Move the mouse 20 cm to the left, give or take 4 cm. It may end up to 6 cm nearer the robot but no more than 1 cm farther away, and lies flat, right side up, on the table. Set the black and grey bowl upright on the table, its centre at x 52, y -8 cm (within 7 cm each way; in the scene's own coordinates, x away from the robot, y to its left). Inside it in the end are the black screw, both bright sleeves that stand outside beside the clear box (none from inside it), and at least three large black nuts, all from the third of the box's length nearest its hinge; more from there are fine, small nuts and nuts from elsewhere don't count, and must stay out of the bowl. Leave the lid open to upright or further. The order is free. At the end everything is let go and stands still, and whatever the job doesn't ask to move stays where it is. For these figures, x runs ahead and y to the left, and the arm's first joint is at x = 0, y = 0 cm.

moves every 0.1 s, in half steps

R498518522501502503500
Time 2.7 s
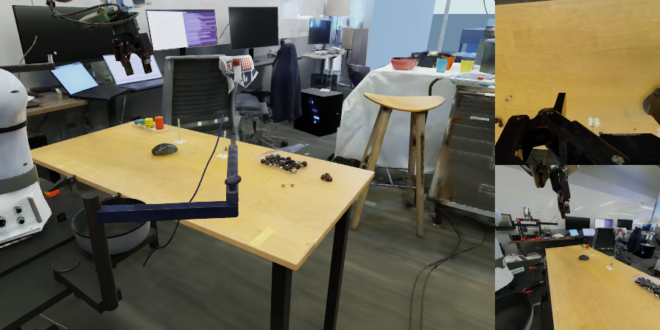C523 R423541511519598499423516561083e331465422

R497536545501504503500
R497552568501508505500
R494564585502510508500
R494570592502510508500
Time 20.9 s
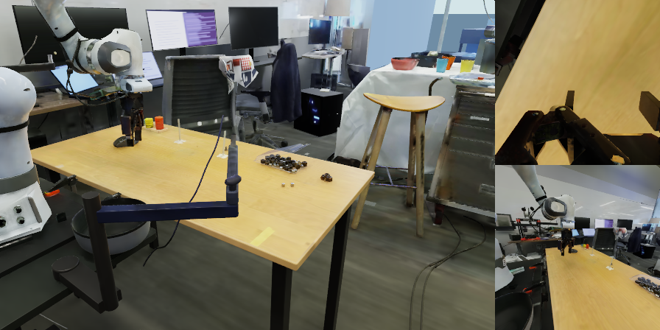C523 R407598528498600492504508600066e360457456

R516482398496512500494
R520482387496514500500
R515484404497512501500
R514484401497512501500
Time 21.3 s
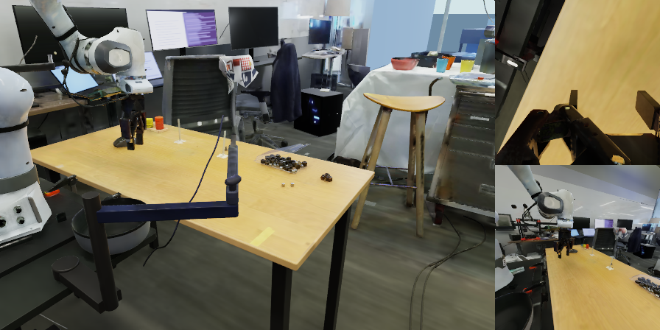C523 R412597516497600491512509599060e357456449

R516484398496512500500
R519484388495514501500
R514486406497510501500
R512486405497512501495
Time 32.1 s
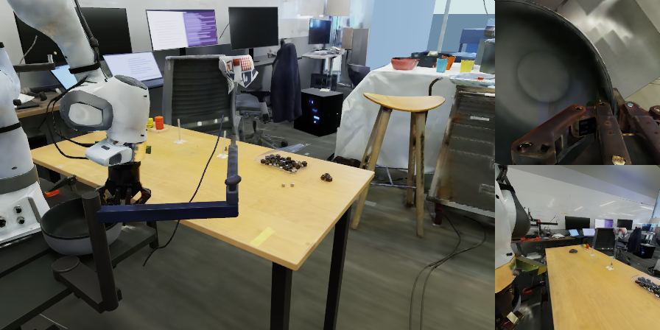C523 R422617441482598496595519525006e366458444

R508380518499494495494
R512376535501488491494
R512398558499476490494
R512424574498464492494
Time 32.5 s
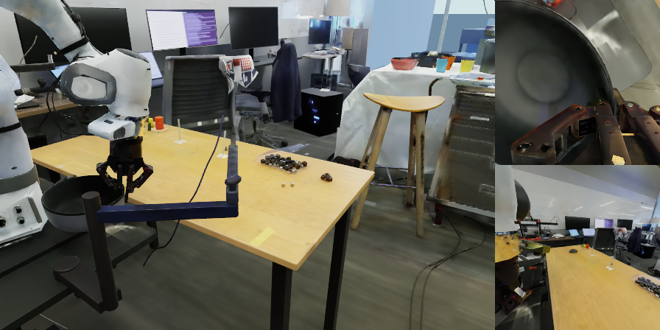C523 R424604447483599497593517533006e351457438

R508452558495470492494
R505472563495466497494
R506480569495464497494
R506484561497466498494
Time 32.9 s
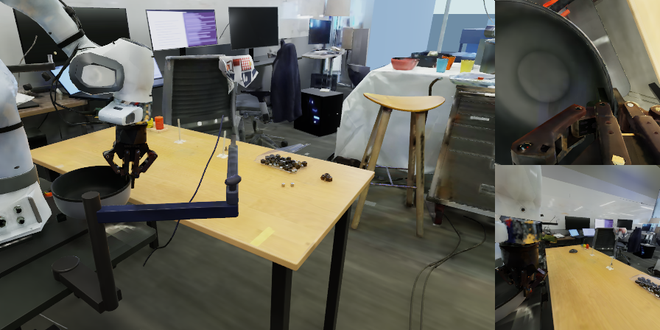C523 R424600458486599493586516549006e348457437

R510484573497464498494
R514484578498460499494
R518484571498466499494
R522486576498464499494
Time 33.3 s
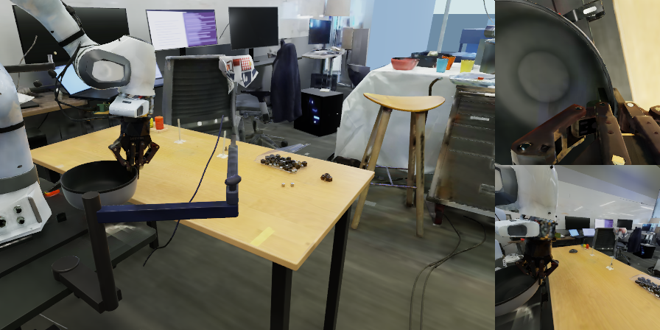C523 R424600469487599491575515564006e350457438

R526488582497462498494
R525488573497466498494
R525490580497464498494
R526490585498460499494
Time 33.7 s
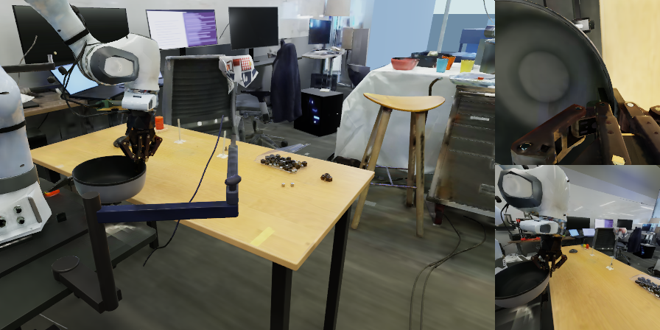C523 R425599480489599488562516577006e355457442

R526490578499466497494
R527490584499464497494
R528492591499462497494
R525492580499466497494
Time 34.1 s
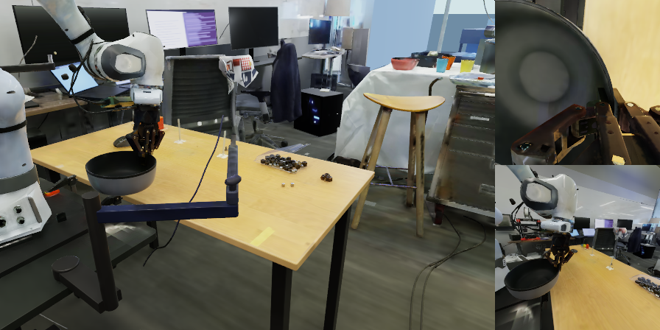C523 R426599492492599486546516587006e359456447

R525492587499464497494
R527492592499460497494
R526490582501466498494
R526490590501464498494
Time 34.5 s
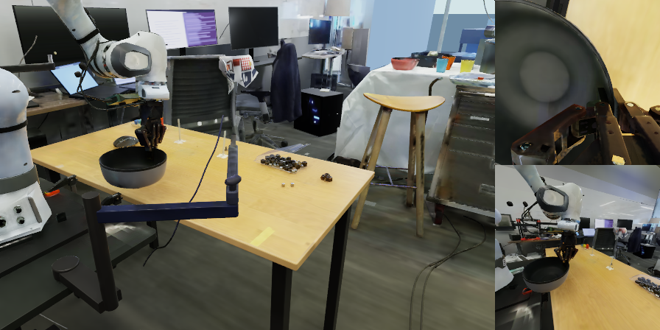C523 R428599503494599485529516594006e363457453

R526490594501460498494
R526490582501466498494
R523490590501464498494
R525490596499462497494
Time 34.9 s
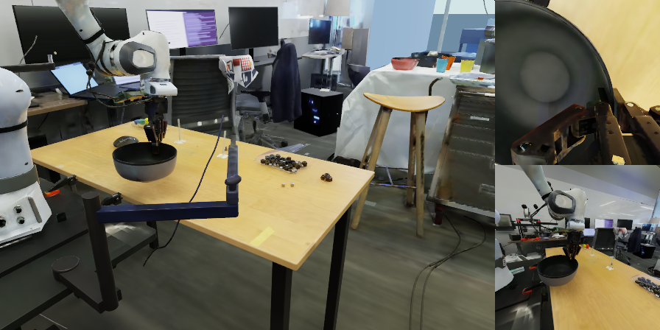C523 R429599515497599485511516598006e367458460

R524490586499466497494
R523488590499464497494
R523488595501460498494
R523486583501464498494
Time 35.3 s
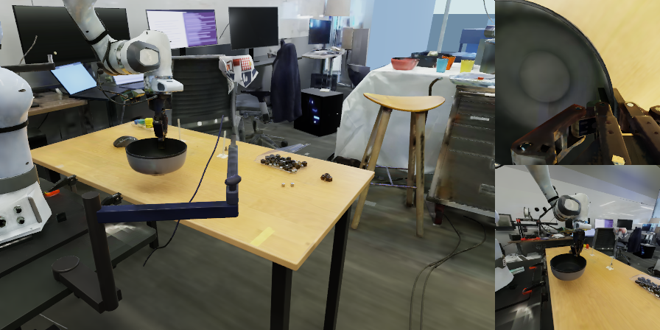C523 R431599527501599485492515598006e370459467

R522486589501464498494
R523486595498462499494
R520486584498466499494
R521486591498462499494
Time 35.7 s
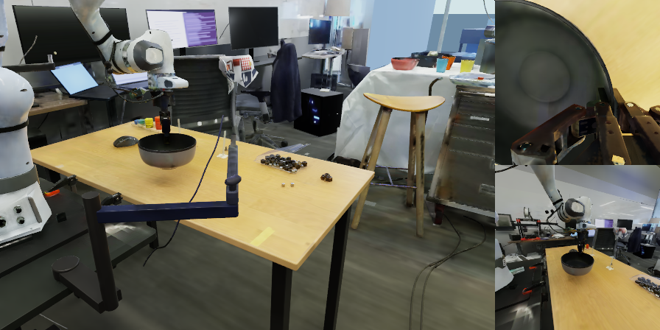C523 R432599539503599486474515595006e372462473

R521486594498458499494
R521484578498466499494
R521486575498462499494
R521490575499456497494
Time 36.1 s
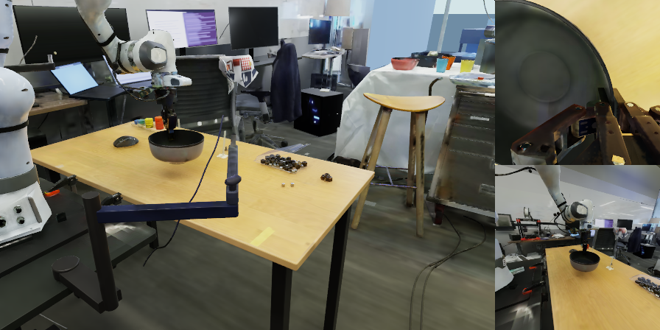C523 R433600550505599487455514588006e375464479

R521508571498466496494
R521522563498478496494
R521528552499488495494
R523532537499492495494
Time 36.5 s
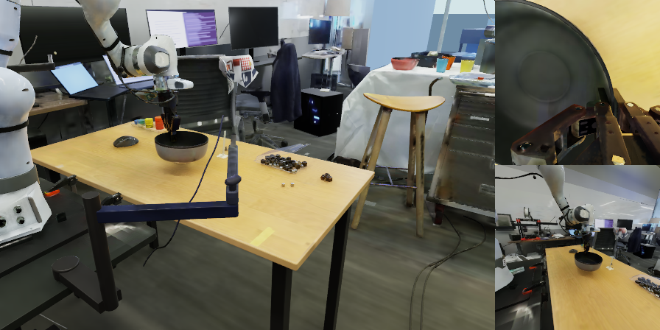C523 R433605557505599487446514583006e377468485

R524526526501494494494
R524518519501496494494
R521510515502496492494
R522504513502498492494
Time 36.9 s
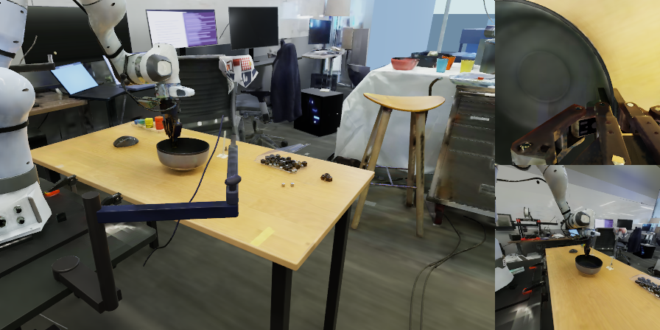C523 R433610558505599486445514582006e380471489

R521494512502498492494
R522500510502498492494
R522506510502498492494
R522512510502498492494
R519514511501500494494
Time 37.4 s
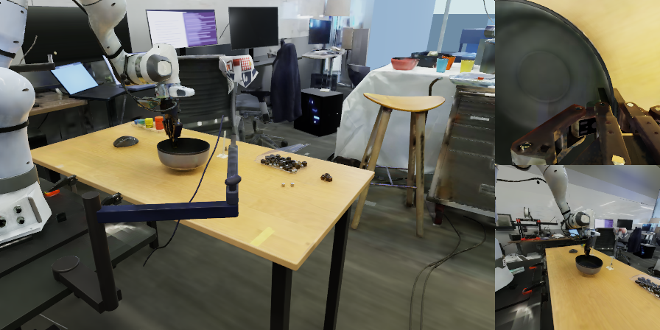C523 R433610559506599486444514582006e380471490

R519514511501500494540
R519514511501500494540
R520512509501500494540
R520504509501500494539
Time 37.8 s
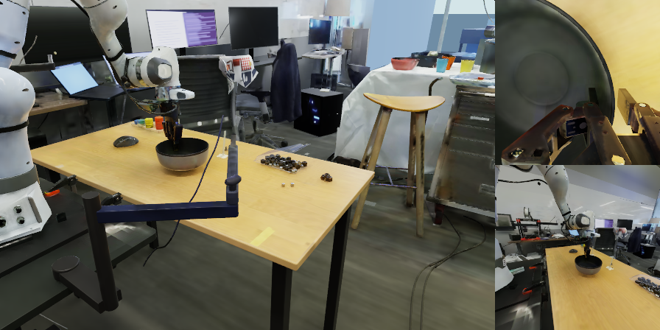C523 R433613559505599486444514582029e380472491

R522494510502500492531
R520490509502500492523
R520488509502500492515
R518488508502500492507
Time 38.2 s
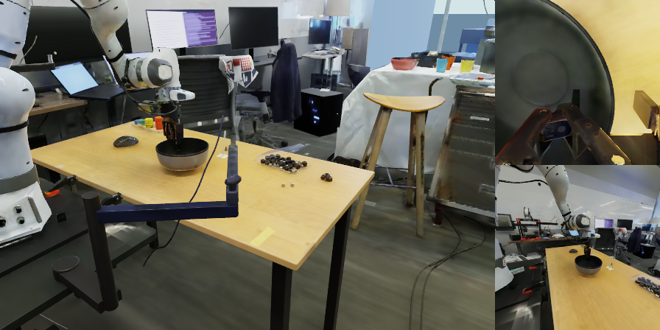C523 R433614559505599486444514582056e381473491

R518488508502500492500
R519488507502500492500
R519488507501500494500
R519488507501502494500
R519488507501502494500
R518488506501502494500
R518490506501502494500
R518490506501502494500
R518490506501502494500
R518490506501502494500
R518490506501502494500
R516490505501502494500
R512492503
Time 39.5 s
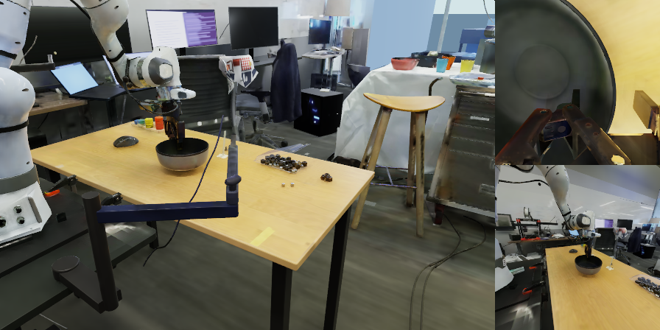C523 R435613560508599487444515582056e381473491

R506496501
R503496502
hold
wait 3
R498470503
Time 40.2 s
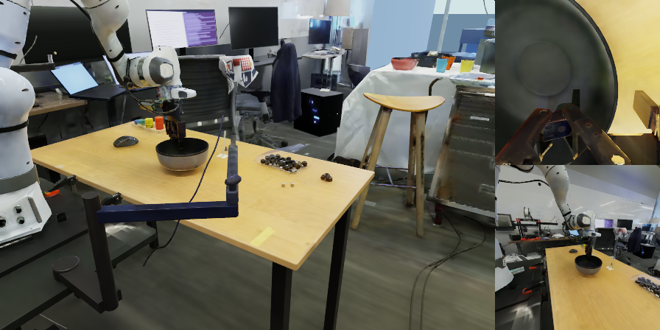C523 R436612560508599487445516582056e381472491

R495442509
R510410522501494503500
R524386530500490504500
R545400538498478511493
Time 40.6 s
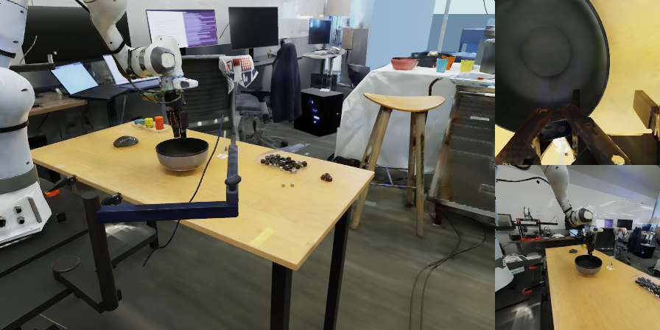C523 R439602564510599488443516581055e380471489

R560426540498468515493
R553460536497468517494
R557488541498468520500
R559506549498466520495
